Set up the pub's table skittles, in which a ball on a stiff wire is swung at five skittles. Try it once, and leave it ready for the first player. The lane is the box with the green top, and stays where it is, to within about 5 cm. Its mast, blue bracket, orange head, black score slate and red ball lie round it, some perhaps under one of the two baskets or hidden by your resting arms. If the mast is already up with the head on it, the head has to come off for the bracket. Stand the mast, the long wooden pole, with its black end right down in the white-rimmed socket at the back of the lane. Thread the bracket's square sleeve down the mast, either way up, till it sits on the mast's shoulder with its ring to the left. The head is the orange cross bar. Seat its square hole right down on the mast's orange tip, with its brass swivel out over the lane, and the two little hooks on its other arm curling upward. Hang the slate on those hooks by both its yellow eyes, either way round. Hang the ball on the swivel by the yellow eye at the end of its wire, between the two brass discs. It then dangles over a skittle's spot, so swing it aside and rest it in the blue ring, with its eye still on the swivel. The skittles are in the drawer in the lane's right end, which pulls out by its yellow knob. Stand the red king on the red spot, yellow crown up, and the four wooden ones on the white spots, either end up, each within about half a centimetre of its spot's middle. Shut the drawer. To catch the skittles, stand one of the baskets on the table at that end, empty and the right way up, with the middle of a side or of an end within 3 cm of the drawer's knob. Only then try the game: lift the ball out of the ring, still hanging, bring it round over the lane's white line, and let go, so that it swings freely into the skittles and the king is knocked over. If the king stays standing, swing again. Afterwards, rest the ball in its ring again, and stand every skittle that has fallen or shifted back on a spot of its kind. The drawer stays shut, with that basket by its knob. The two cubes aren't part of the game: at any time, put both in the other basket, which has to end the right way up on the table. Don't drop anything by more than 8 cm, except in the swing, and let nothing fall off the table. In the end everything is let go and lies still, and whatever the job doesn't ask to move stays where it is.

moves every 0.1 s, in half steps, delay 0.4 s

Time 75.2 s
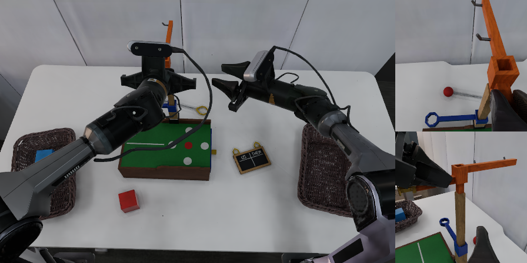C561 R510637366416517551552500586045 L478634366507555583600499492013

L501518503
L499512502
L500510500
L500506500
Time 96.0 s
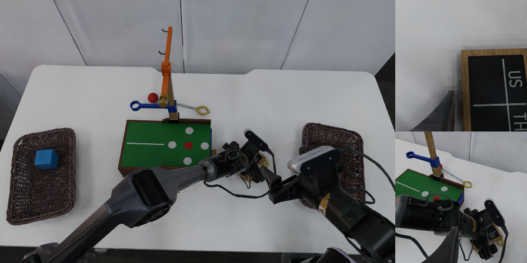C561 R544643310466553577592500540094 L542720341539584537569500428097

L497500501500500500460
L497500501500500500460
hold
hold
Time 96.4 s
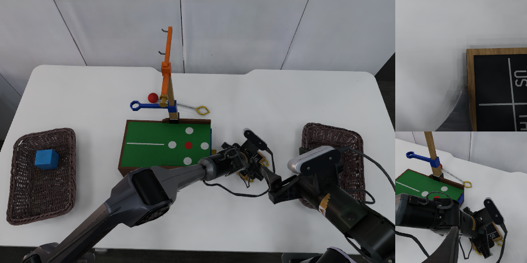C561 R544643310466553577592500540094 L542720342539585537569500428071

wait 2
R485490518506498502500
R473480535509496503500
R452466562515492505500
R436452582521490505500
R420448599524486510500
R413450612528484512500
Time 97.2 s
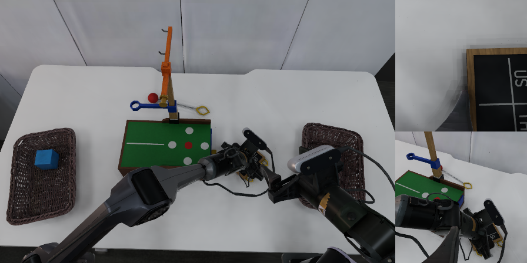C561 R543643311465552578591500540094 L542720342538585537569500428071

R413462618527482513500
R413470618527480513500
R420484610522480516500
R429492603522480516500
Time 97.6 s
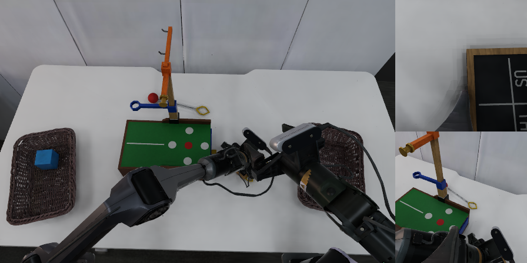C561 R531637327459542581589498546094 L541720342538585537569500428071

R443498588520480515500
R453504577518482515500
R465504560513486511500
R473504548511488510500
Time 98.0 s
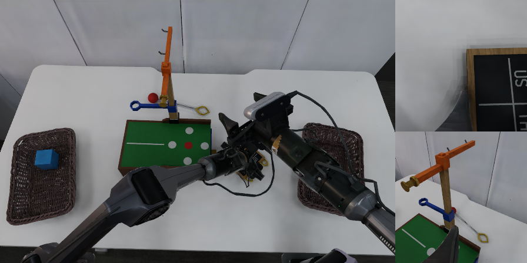C561 R518636346448529580584499555094 L541720342538585537569500428071

R483500530506492506500
R489496515505496504500
R493494508
R494494506
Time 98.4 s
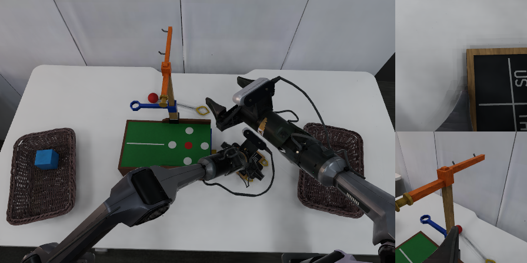C561 R513639356440520577579500561094 L541720342538585537569500428071

R496496507
R496496505
R497496503
R499496504
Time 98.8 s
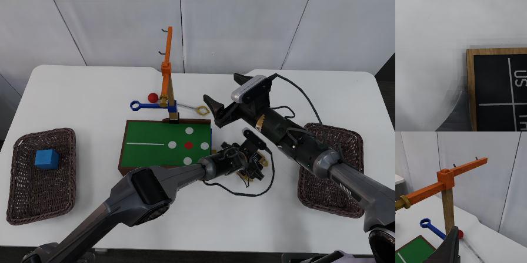C561 R512639358438518577578499563094 L541720342538585537569500428071

hold
hold
hold
hold
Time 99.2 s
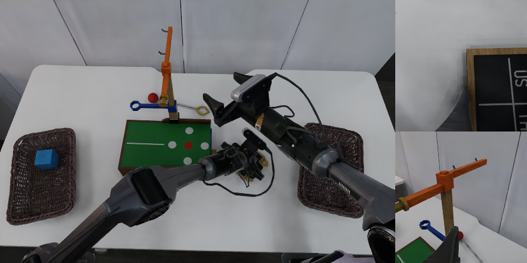C561 R512639358438518577578499563094 L541720342538585537569500428071

L501474498
L501448498
L488418479497500501490
L479392463493502502490
L457394433486502504490
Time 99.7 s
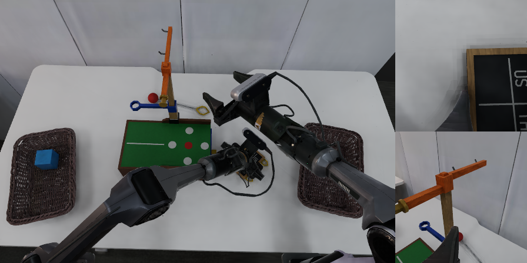C561 R511638359438517577578499563094 L541720342538585537569500428071

L444406405482504504490
L430424388477506505490
L424434383477506505490
L419430390480506504490
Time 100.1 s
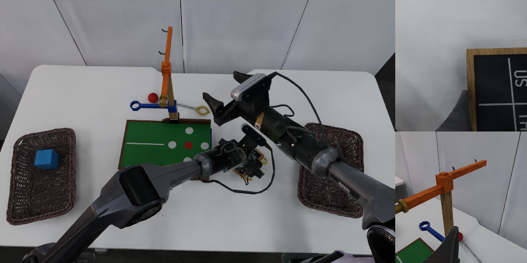C561 R511638359438517577578499563094 L536707338536587533570499428071

L416424398482506502490
L420404418491510497490
L425388434496512492490
L433372454505510487490
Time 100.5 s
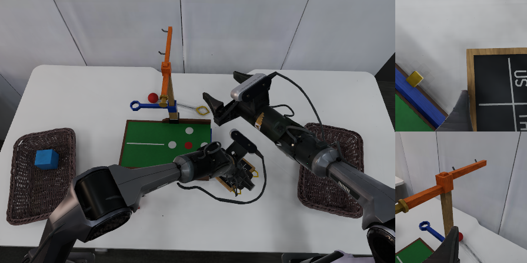C561 R511638359438517577578499563094 L523695320534592521568492427071

L437366468508508482490
L446360490510500476490
L453354507513496475490
L458352519513492473490
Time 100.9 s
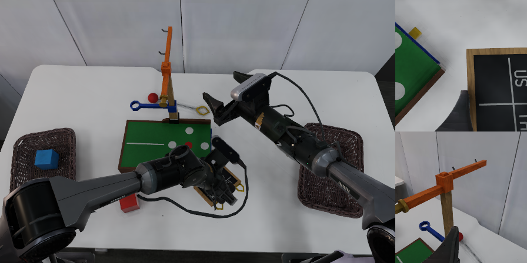C561 R511638359438517577578499563094 L510677307538591516564487424071

L456352523514490471490
L461350540515488467490
L467352552516486465490
L472358571519484464490
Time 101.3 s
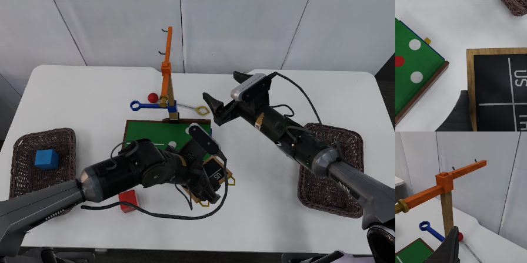C561 R511638359438517577578499563094 L501654307549584522562484424071

L474362582519484464490
L471378598512482464490
L469390610508480463490
L466424626496476463490
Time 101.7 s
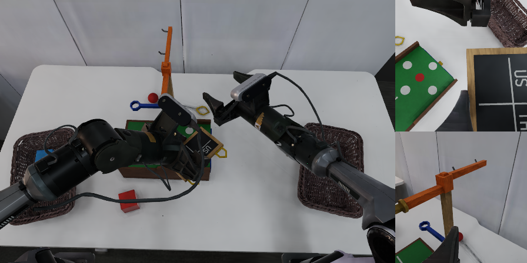C561 R511638359438517577578499563094 L495632316561572534565479427071

L463454635487474464490
L454472636485474463490
L446476634485474463490
L437480631487476464490
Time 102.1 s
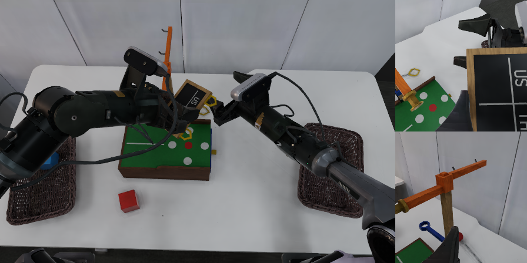C561 R511638359438517577578499563094 L490615331568558545568470433071

L431486629487476464490
L440520619479480463490
L451550612472486465490
L461580601465490465490
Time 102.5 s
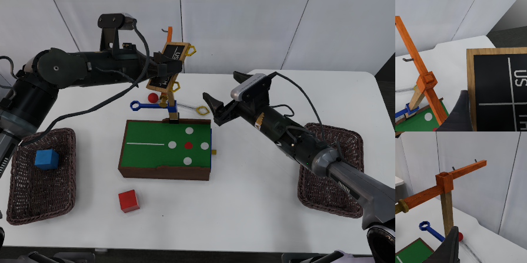C561 R511638359438517577578499563094 L479611357571547553571449451071

L467596592461492466490
L469594578465494467490
L471586568469494468490
L475570555474494472490
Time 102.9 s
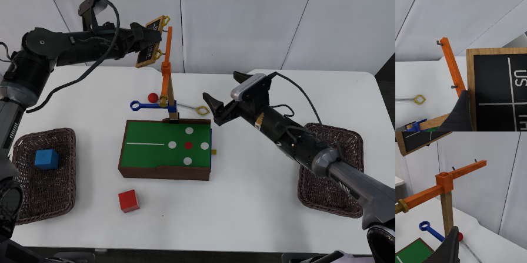C561 R511638359438517577578499563094 L470617375572541556565432466071

L480556546479496476490
L505532534487498483490
L530512523494502487490
L530496510498502493490
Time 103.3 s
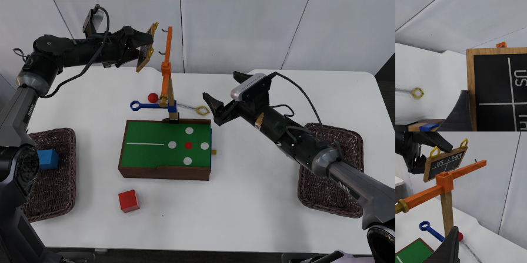C561 R511638359438517577578499563094 L463635388575541552554417487071

L526488505502502494490
L516488501
L510488501
L510490501
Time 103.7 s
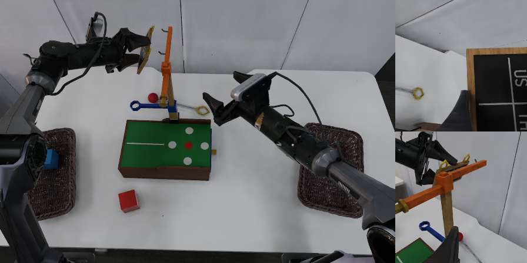C561 R511638359438517577578499563094 L463643394577539551547412496071

L510490501
L508492501
L506494502
L504498501
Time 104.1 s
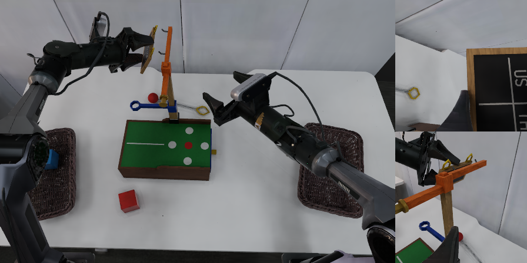C561 R511638359438517577578499563094 L464643394577538551546411496071

hold
hold
hold
hold
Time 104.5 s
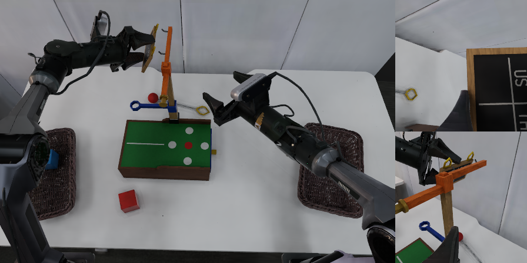C561 R511638359438517577578499563094 L465642394578537551546411494071

hold
L507502498499500502490
L513508498501500504490
L518510498
L517514499
L513516498
L511518498
L511520498
L513520498
